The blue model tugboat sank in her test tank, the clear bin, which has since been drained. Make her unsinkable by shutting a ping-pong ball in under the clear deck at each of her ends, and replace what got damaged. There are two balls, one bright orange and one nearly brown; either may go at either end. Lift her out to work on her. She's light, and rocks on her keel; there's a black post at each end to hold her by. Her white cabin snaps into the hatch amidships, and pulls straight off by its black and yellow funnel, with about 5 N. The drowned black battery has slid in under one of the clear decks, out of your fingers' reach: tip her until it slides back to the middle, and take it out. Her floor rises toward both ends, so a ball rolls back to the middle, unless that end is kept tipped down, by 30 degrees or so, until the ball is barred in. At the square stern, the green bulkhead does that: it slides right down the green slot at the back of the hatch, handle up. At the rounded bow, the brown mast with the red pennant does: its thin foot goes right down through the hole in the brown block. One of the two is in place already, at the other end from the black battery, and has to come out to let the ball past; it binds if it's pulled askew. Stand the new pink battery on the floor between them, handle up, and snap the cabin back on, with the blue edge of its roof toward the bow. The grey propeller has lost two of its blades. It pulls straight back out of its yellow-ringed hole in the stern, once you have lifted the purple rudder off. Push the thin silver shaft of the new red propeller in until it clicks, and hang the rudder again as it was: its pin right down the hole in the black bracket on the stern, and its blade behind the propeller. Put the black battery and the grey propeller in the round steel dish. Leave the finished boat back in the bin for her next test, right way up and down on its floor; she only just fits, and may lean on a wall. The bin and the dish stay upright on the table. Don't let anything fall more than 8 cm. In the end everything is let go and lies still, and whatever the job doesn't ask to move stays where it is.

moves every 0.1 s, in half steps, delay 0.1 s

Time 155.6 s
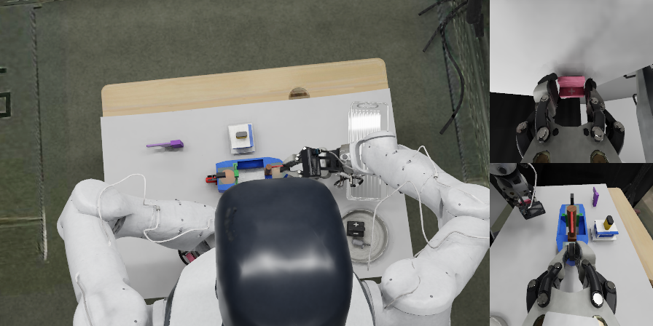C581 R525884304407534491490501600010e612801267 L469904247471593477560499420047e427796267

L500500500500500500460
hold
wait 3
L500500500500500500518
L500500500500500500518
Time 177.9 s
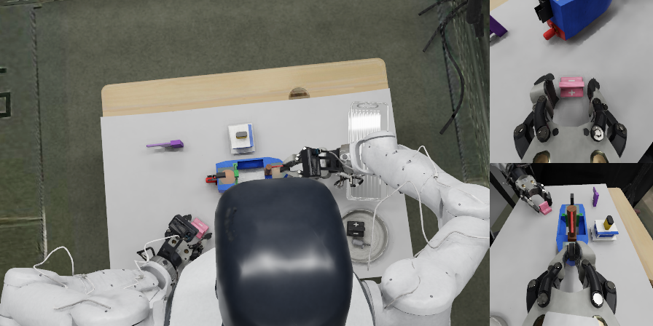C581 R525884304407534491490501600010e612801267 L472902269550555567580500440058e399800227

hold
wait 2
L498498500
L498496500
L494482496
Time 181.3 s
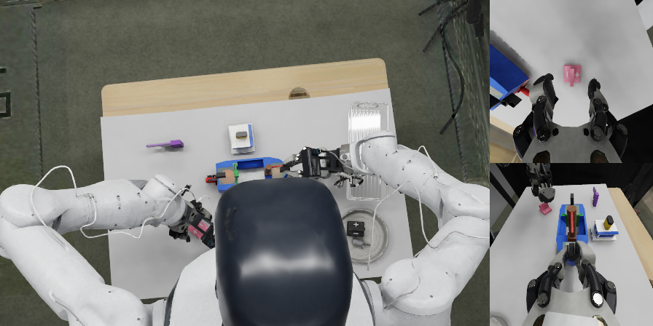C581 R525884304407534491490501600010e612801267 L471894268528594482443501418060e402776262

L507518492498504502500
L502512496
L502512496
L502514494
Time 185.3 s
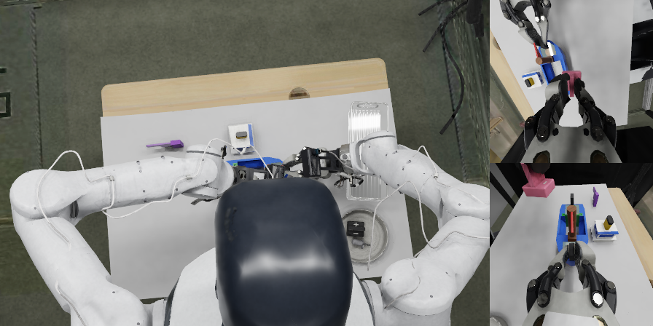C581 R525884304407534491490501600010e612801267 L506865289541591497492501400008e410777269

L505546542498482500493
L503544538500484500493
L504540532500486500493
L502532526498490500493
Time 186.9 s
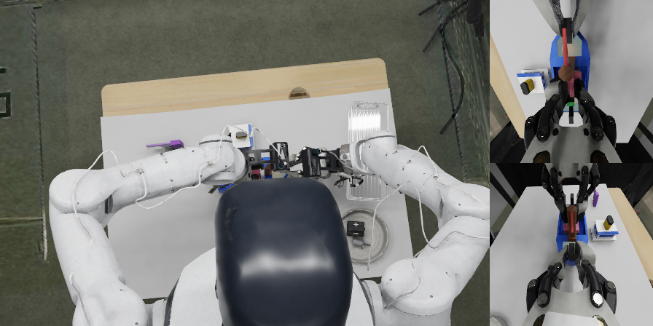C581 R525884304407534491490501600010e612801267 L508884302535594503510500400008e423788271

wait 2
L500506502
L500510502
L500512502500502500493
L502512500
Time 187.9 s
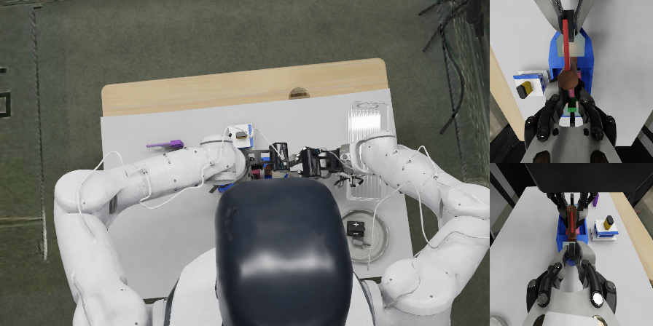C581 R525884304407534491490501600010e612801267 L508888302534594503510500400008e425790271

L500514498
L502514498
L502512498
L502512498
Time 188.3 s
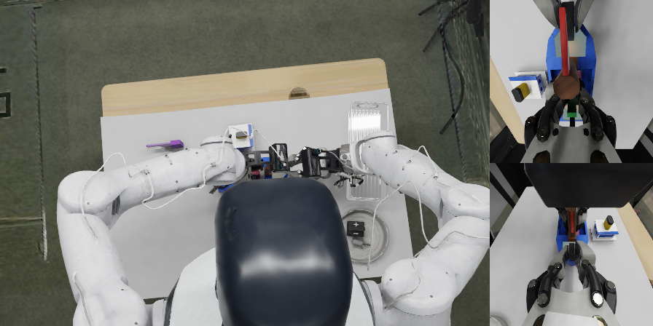C581 R525884304407534491490501600010e612801267 L508891302534594503510500400008e426791271

L502514500
L500514498
L500514498
L502514498
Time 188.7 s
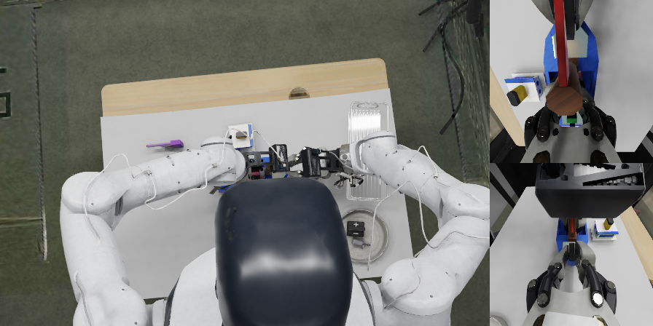C581 R525884304407534491490501600010e612801267 L508894302534594503510500400008e427792270

L502514498
L500510498
L500510498
L502510500
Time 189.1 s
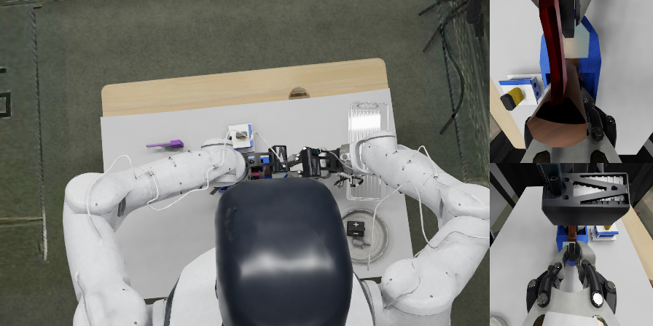C581 R525884304407534491490501600010e612801267 L508896302534594503510500400008e428793270

L502506498
L500500500
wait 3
L500500500500500500515
L500500500500500500515
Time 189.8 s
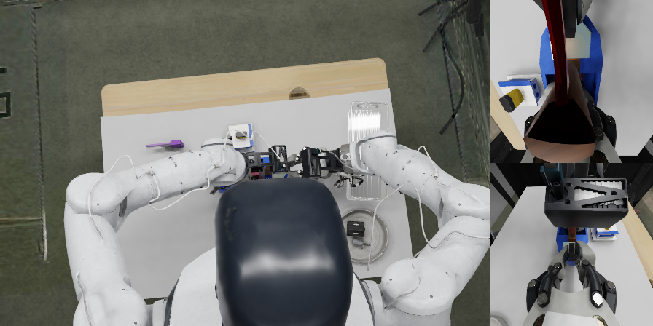C581 R525884304407534491490501600010e612801267 L508897302534594503509500400009e429793270

L500500500500500500512
hold
hold
hold
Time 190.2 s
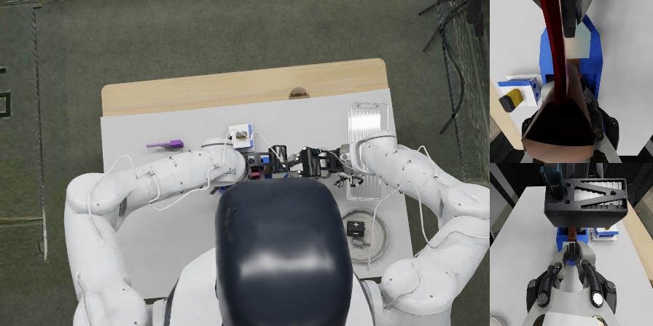C581 R525884304407534491490501600010e612801267 L508897302534594503509500400021e429793270

hold
L500498500
L500496500
L500478500
L498462502
L492438505
L486422503
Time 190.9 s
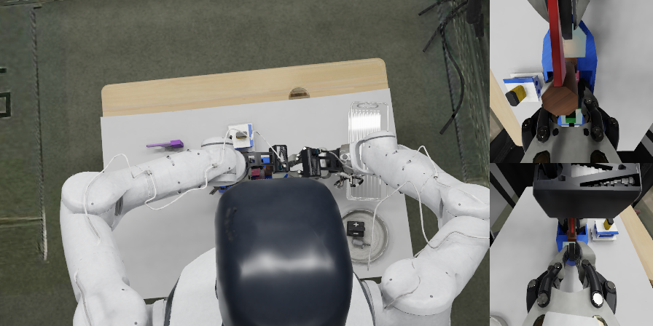C581 R525884304407534491490501600010e612801267 L508893302534594503509500400022e427792270

L463428516501500508500
L444442524499500516500
L434466534499500522500
L433484538500500524500e496484506
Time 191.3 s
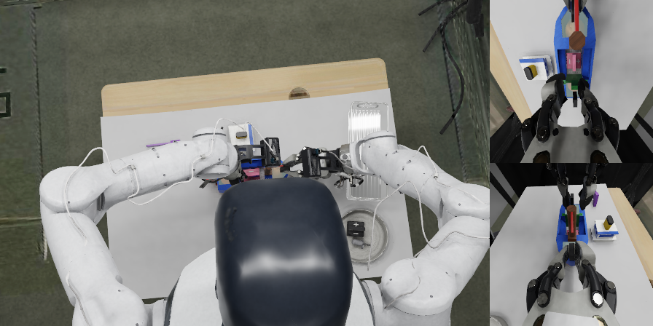C581 R525884304407534491490501600010e612801267 L499880304526597502510499400022e420784272

L435496536498500524500e502492506
L438504534498498524500
L435508536498500524500
L436510534496500526500
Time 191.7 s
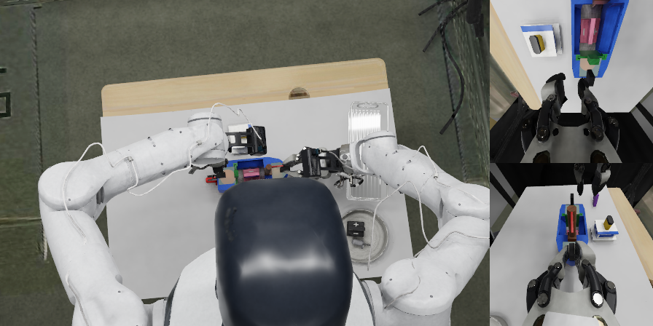C581 R525884304407534491490501600010e612801267 L486880311508600501510500401022e421782274

L436518534498498526500
L440524532498500526500
L438528530498500526500
L465516520499500514500
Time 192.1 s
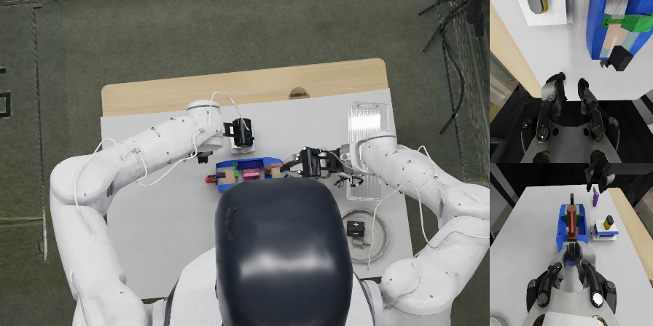C581 R525884304407534491490501600010e612801267 L473884317490599499510500401022e426781276

L469518514499500512500
L467522514497500514500
L465522514497500514500
L473518510499500512500
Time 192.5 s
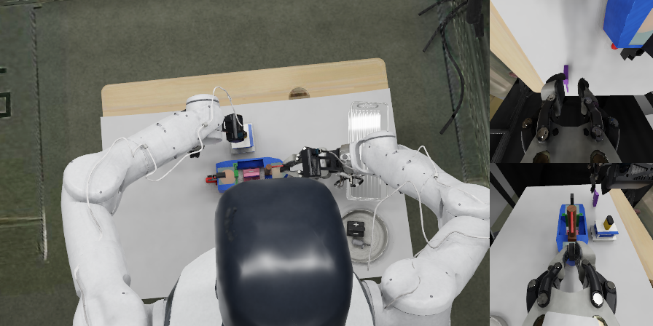C581 R525884304407534491490501600010e612801267 L466888321480598498511500401022e431783277

L478514507499500510500
L484512505498500506500
L486510505
L490512503500500504500
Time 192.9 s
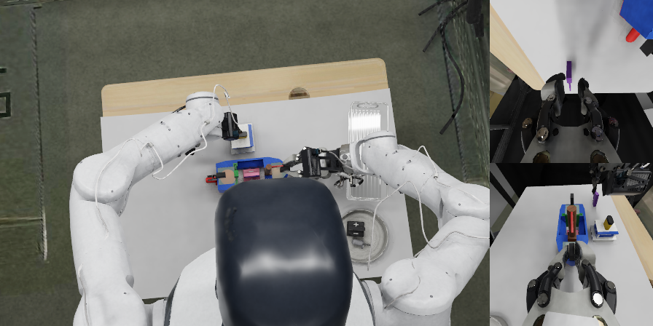C581 R525884304407534491490501600010e612801267 L462890323475597497511500401022e434784277

L492512501
L494512500
L490510501498500502500
L494508500
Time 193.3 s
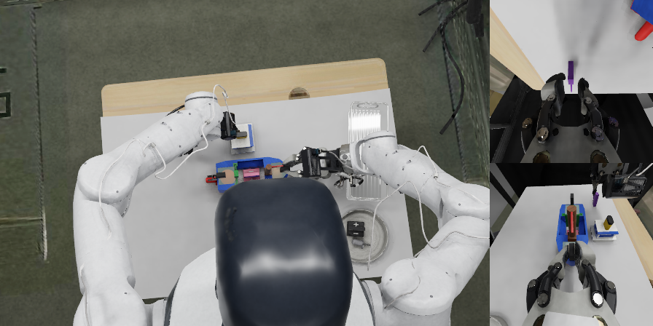C581 R525884304407534491490501600010e612801267 L460892323473596497511500401022e435785277

L498504500
hold
hold
hold
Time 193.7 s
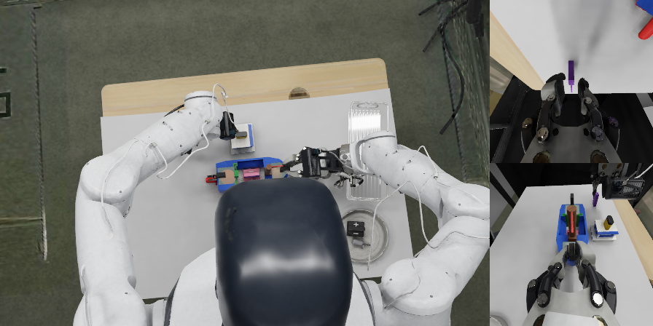C581 R525884304407534491490501600010e612801267 L459893324472596496511500401022e436786277

L496514498500502500514
L492524499500500500514
L490526497500500500509
L494516498
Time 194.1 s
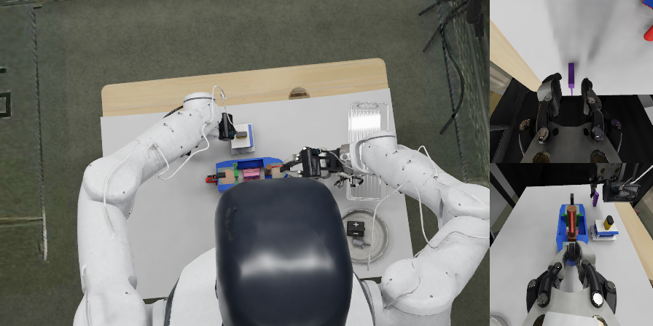C581 R525884304407534491490501600010e612801267 L458896324472596497511500401035e437787277

L496512498
L498512500
L494514500
L494514498
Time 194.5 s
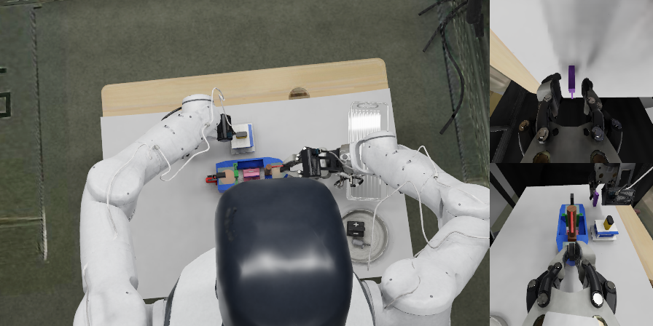C581 R525884304407534491490501600010e612801267 L457899324473596497511500401035e439789276

L496514498
L496514498
L498508498
hold
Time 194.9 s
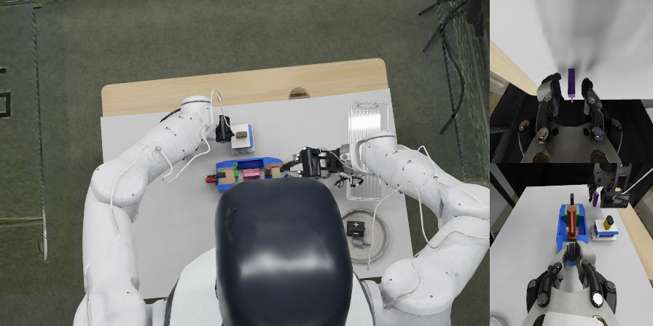C581 R525884304407534491490501600010e612801267 L456901323472596497511500401035e440790275

hold
hold
hold
L500500500498500500464
L500500500498500500464
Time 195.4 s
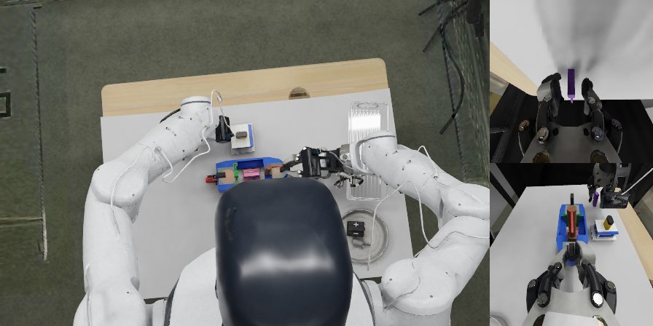C581 R525884304407534491490501600010e612801267 L456902323472596497511500401029e440790275

L500500500500500500478
L502500500500500500488
L500500500500500500488
L500500500500500500488
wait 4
L500486500
L500472500
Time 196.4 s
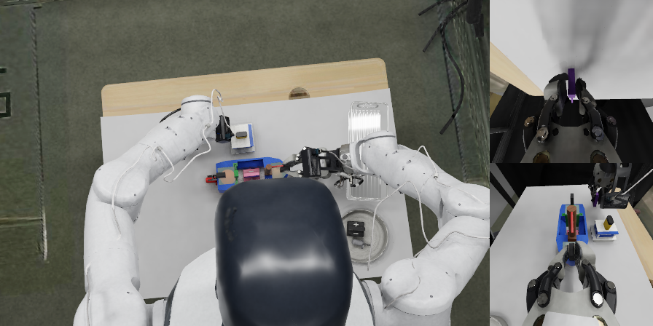C581 R525884304407534491490501600010e612801267 L456901323472596496510499401012e440790275

L502454500503498492490
L506446496503498484490
L509456491504500474490
L515470487504502466490
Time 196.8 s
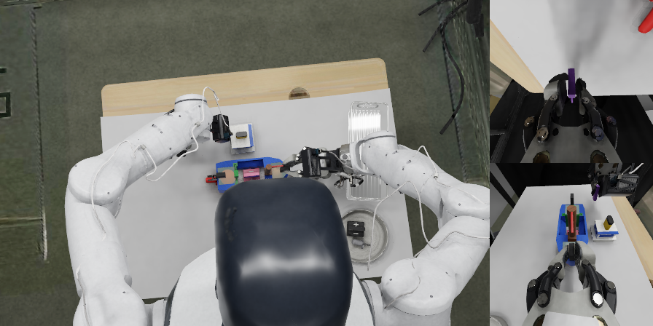C581 R525884304407534491490501600010e612801267 L457893321480598497511499401012e429785275

L513480483505500462490
L515480481505500462490
L513480479504500464490
L514482477505500462490
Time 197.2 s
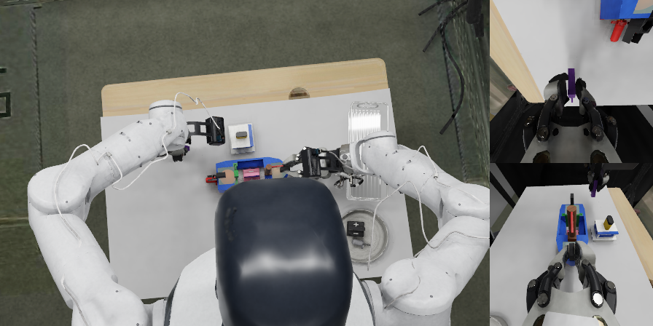C581 R525884304407534491490501600010e612801267 L461889318507600500510499400012e414781270

L512484477505500462490e445502452
L512484477502498464490
L516484475503498462490
L514484477505500462490
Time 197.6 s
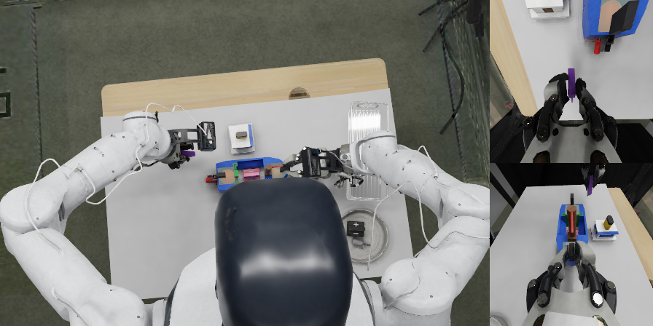C581 R525884304407534491490501600010e612801267 L464885313534594503510500400012e403780261

L510486477502500464490
L510484477502500464490
L509484479502498464490
L507486478502498464490
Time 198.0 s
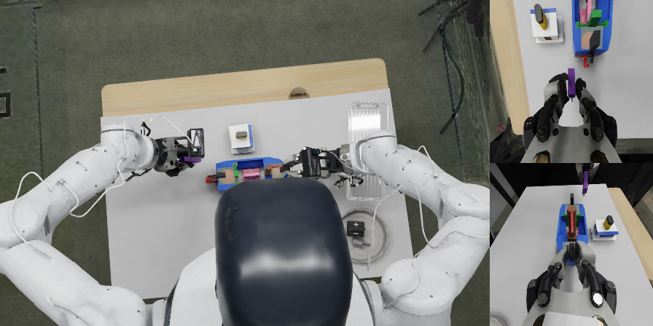C581 R525884304407534491490501600010e612801267 L468882309559581505509500400012e398780254

L507488478504498464490
L507488478502498464490
L507488478502500464490
L507488478504500464490
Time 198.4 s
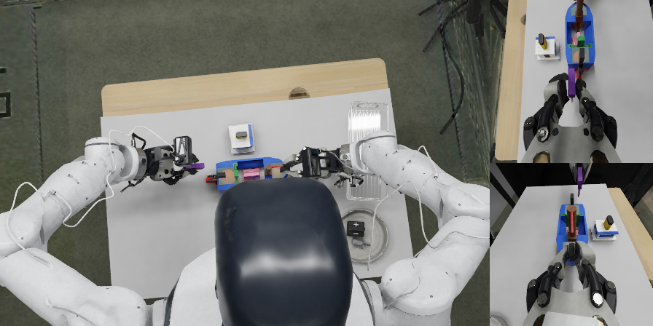C581 R525884304407534491490501600010e612801267 L471878304579561507509500400012e396783250

L511490479504498464490
L511494481502498470490
L507498486501500482490
L508502495501500490490
